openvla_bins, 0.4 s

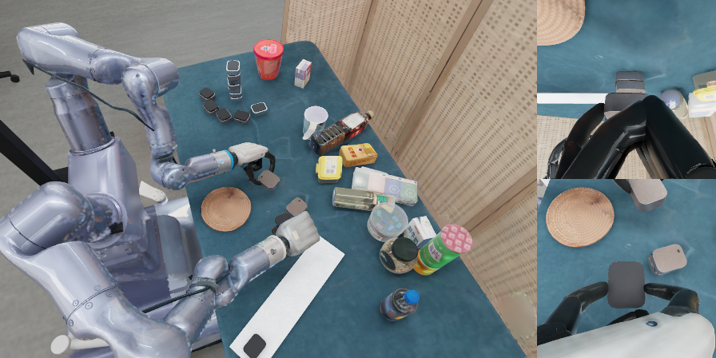R 48 119 843, -28 -2 96, 88 -40 25, 39, tips 9 94 120, -3 127 144, -13 80 91, -31 83 85, -46 81 73. L -10 -5 952, 54 75 39, 62 -67 41, 46, tips 13 93 120, 31 131 139, 33 73 86, 42 80 64, 57 79 56. Camera 907, 0 -53 -85

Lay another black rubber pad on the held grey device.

136 87 143 127 102 85 55 128 128 128 128 128 128 128 128 128 128 128 128 128 128 128 128 128 128 128 128 128 63 128 128 128 128 128 128 128 128 128 128 128 128 128 128 128
